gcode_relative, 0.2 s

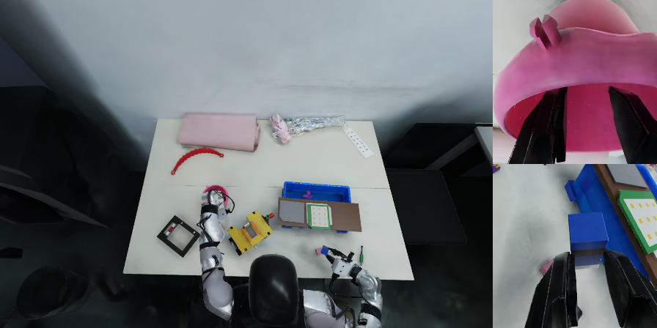R 181 -255 108, 62 61 -49, 77 -38 50, 24. L 400 212 73, 32 12 -94, -35 94 0, 34. Camera 15 51 1146, 47 3 -88, 4 -100 -1

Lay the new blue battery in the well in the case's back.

T1 G91 G1 X4.2 Y16.8 Z6.6 A-4.0 B-2.3 C5.7 S12.8
T2 G91 G1 X1.0 Y-0.5 Z25.1 A0.0 B0.0 C0.0 S34.1
